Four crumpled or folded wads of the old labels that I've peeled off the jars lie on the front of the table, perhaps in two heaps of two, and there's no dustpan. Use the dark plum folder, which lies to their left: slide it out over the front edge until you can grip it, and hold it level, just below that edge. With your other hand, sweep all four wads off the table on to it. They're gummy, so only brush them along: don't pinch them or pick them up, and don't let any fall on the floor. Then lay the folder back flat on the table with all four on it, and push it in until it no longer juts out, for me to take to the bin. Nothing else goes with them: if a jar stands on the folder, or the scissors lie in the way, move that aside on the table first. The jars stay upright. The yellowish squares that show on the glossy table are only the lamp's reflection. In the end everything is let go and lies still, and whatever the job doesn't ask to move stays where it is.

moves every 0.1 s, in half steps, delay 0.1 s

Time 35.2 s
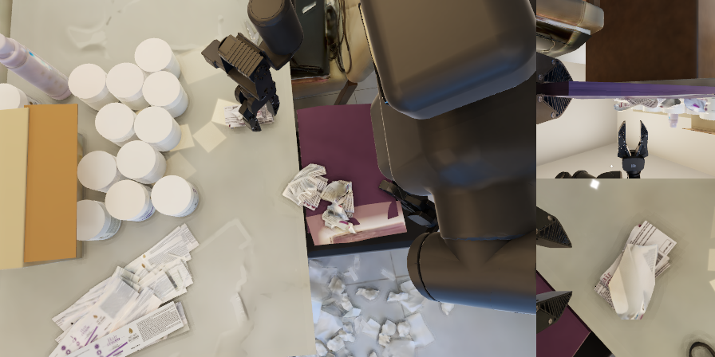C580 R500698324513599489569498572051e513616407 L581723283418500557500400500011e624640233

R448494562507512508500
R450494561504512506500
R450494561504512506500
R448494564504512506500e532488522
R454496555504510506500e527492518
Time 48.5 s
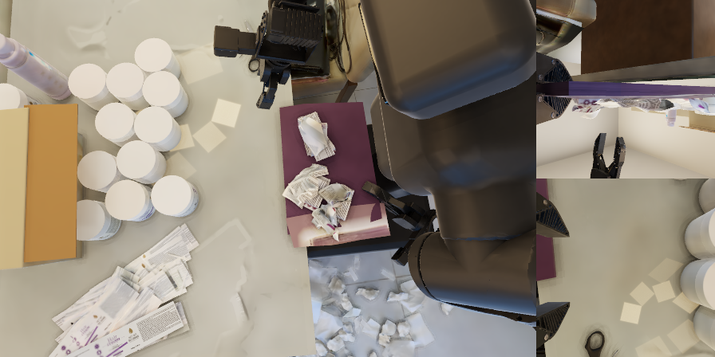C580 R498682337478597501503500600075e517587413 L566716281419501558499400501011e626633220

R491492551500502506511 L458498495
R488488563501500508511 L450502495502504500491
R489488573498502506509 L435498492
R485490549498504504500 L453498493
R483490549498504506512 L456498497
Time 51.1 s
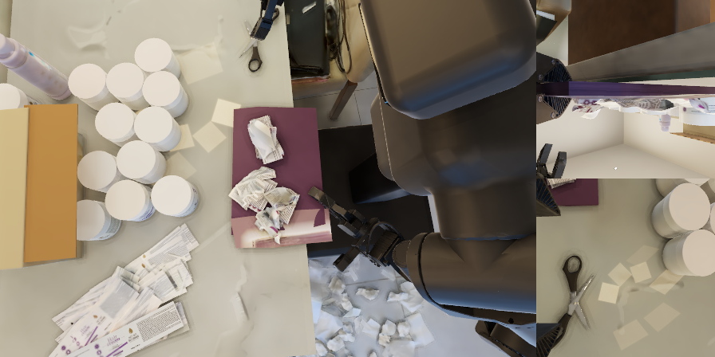C580 R493675377466594501503500600108e578608422 L531719278422500563500400500011e614644212

hold
hold
hold
hold
L500502498500500500515
L500502498500500500515
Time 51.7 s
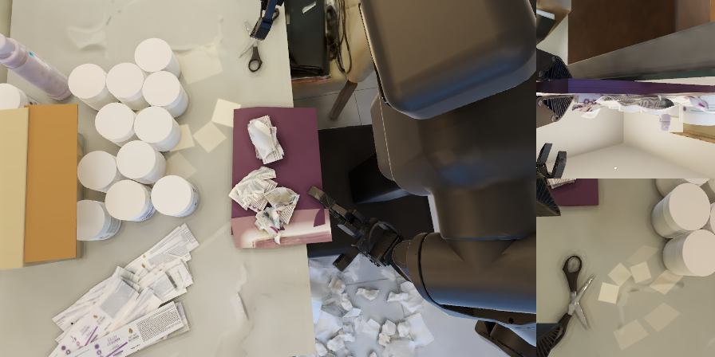C580 R493675377466594501503500600108e578608422 L531719278422500562500400500018e614644212

L500502500500500500511
hold
hold
hold
hold
L530502502500500500517
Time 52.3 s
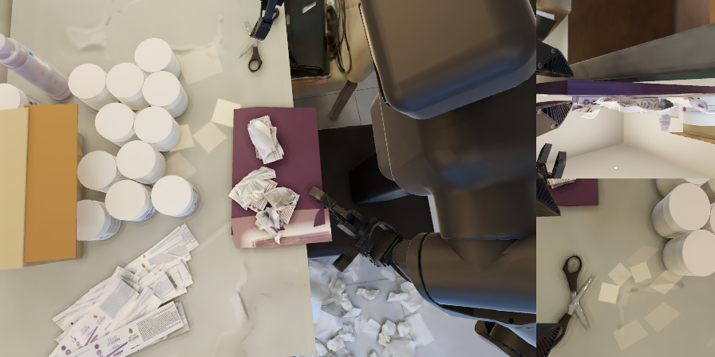C580 R493675377466594501503500600108e578608422 L531719278422500562500400500030e614644212

L560504504500500500517
L554508504500500498513
L551510511500500498519
L557510514498500500515
L545522539500500498511
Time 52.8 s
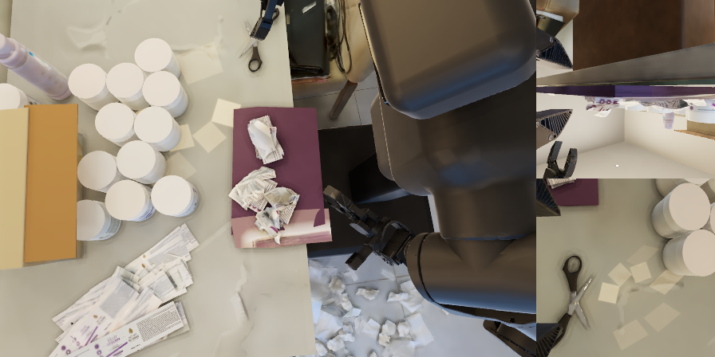C580 R493675377466594501503500600108e578608422 L542720279422499562501400500053e617642215

L516528559500500498505
L497516542
L495518540
L497526552
L497514544
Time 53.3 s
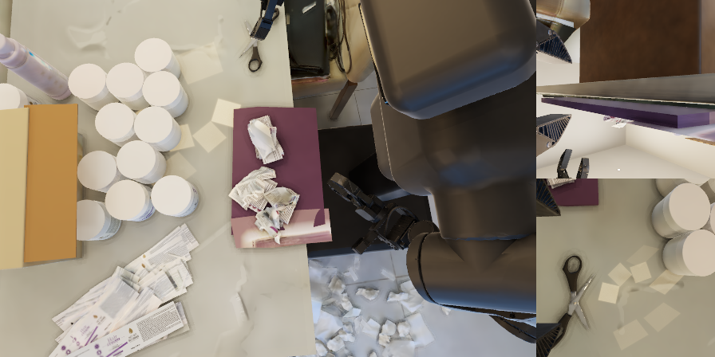C580 R493675377466594501503500600108e578608422 L546726291422500563500400500060e616646223

L477504512
L459502493
L445498494
L445498494
L445498494
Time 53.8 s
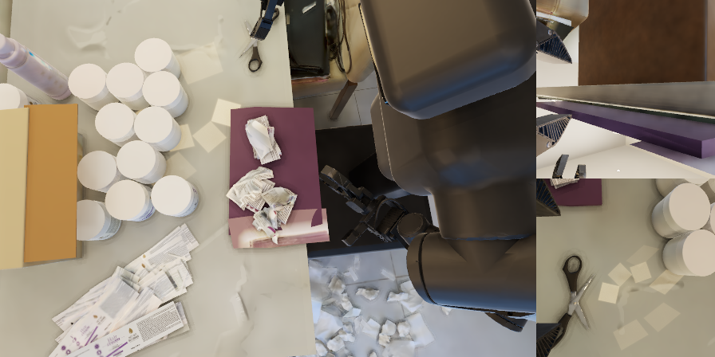C580 R493675377466594501503500600108e578608422 L538727294422500563499400500061e613649226

L445498492
L445498494e475514482
L447498491e475514482
L468498496
L472498498
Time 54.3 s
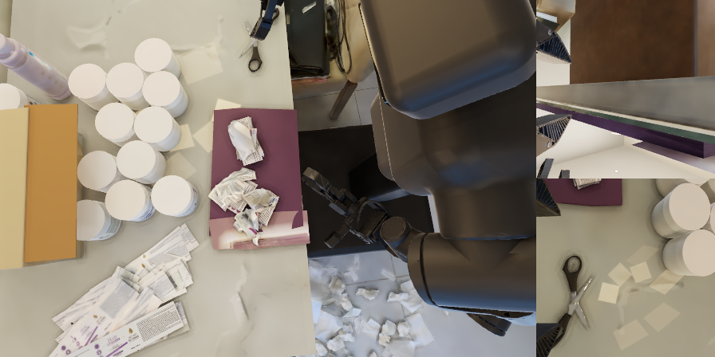C580 R493675377466594501503500600108e578608422 L526727293422500562500400500061e608653223

L470500498
L468498496
L476496496
L494494494
L505492492
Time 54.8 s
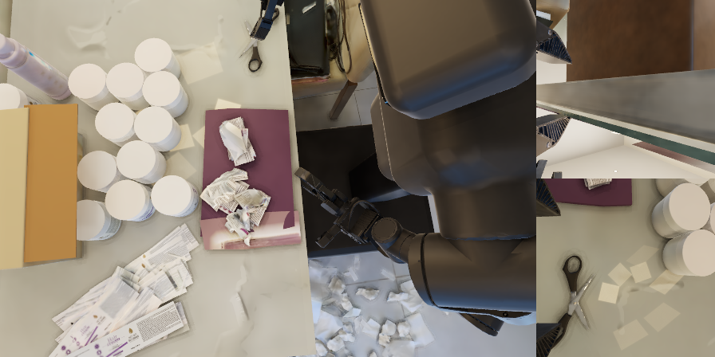C580 R493675377466594501503500600108e578608422 L521727293422500563500400500061e606654223

L511494491
L513494491
L511492491e505492484
L510494493e503494484
L508496497
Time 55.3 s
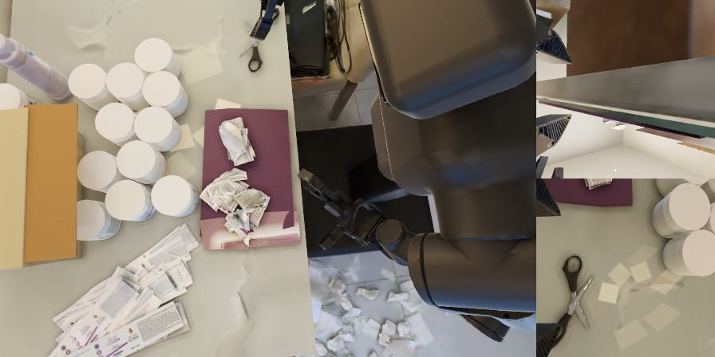C580 R493675377466594501503500600108e578608422 L523725292422500562500400500061e607653221

hold
hold
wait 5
L525500484
L550498467
L560502462
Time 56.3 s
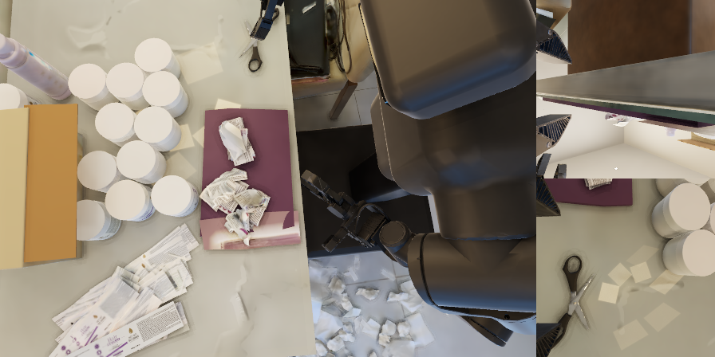C580 R493675377466594501503500600108e578608422 L525724291422499562501400500061e608652219

L555496458
L553490452
L547488453
L538472441
L533454428
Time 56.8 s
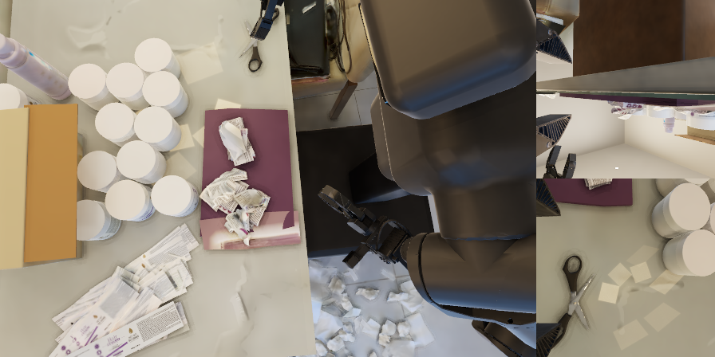C580 R493675377466594501503500600108e578608422 L540722278422500562500400500061e614643211

L531444418498500498500
L529440422e526422446
L517432427495498492500e524408446
L509426431491494489500
L502416438489492487500
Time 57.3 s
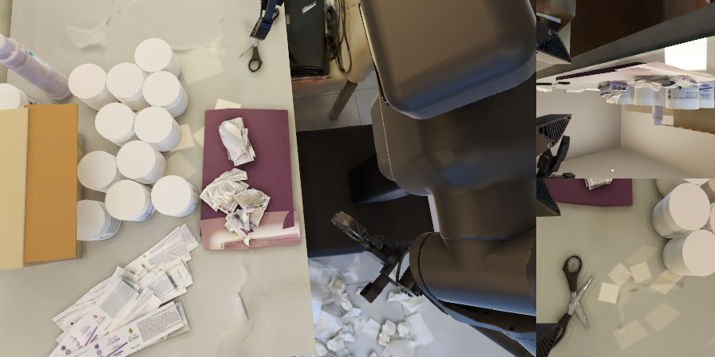C580 R493675377466594501503500600108e578608422 L545707259421505561496400503061e619624197

L498416442489492485500
L496414444489492485500
L496416444489494485500
L502448468495496490500
L505482492e498470496
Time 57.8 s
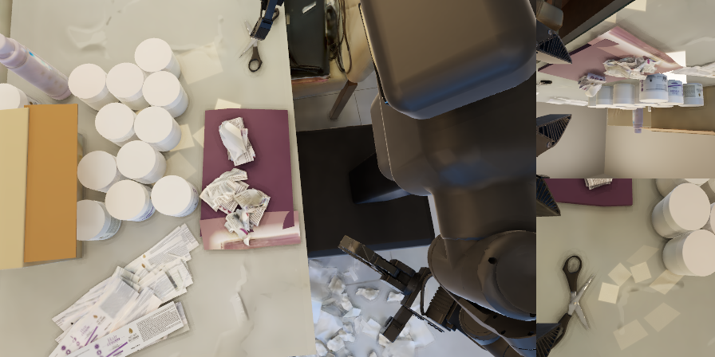C580 R493675377466594501503500600108e578608422 L543687244418520554484402511061e616597183

hold
hold
hold
hold
hold
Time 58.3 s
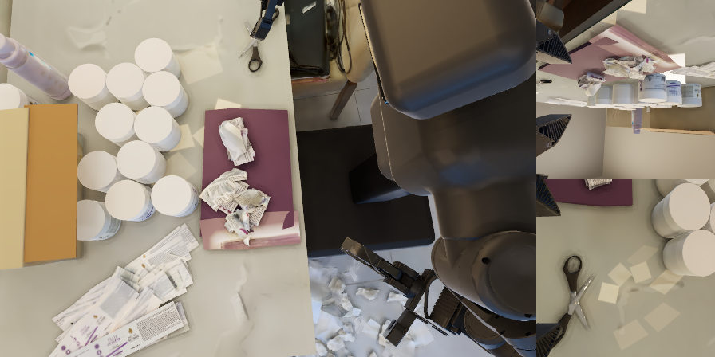C580 R493675377466594501503500600108e578608422 L544686244418521553483402511061e616594183

hold
hold
hold
hold
hold
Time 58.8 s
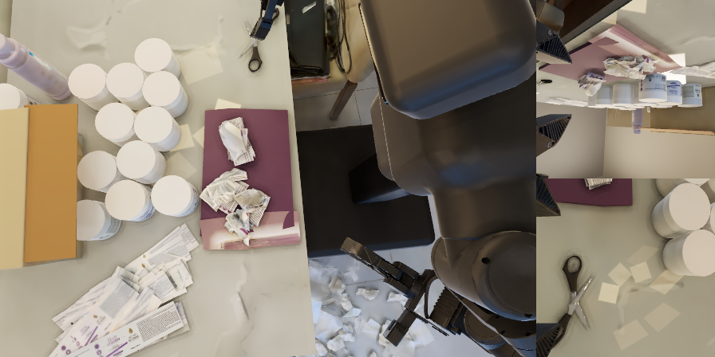C580 R493675377466594501503500600108e578608422 L544686244418521553483402511061e616594183

hold
hold
hold
hold
hold
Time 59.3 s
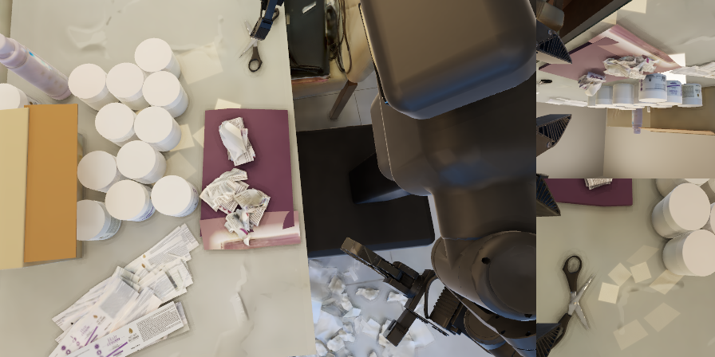C580 R493675377466594501503500600108e578608422 L544686244418521553483402511061e616594183

done
